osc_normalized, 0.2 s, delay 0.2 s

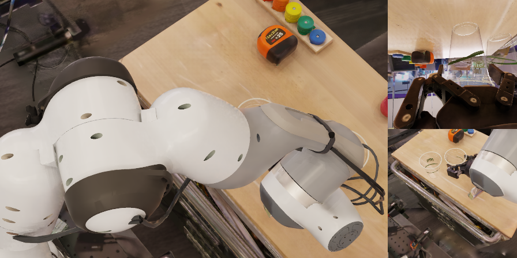R 514 -9 81, 23 85 -48, -96 27 1, 87. Camera 73 -373 1231, 26 34 -90, 80 -61 0

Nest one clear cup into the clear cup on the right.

[0.000, -0.001, 0.003, 0.000, 0.000, -0.005, -1.00]
